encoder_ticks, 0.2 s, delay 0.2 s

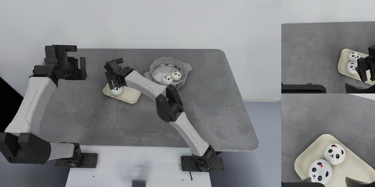R joints 50 143 133 -41 19 21, 418 128 87, 63 24 -74, 37 -93 1, 74. L joints 0 73 76 -44 1 1, 339 303 260, 76 -1 -65, -2 -100 -1, 74. Camera -176 -31 866, 57 3 -82, 3 -100 -2
2614,3679,3562,1578,2260,2289,74,2044,2879,2918,1543,2055,2059,74

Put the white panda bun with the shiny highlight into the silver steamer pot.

2625,3725,3622,1563,2257,2292,74,2044,2879,2918,1543,2055,2059,74
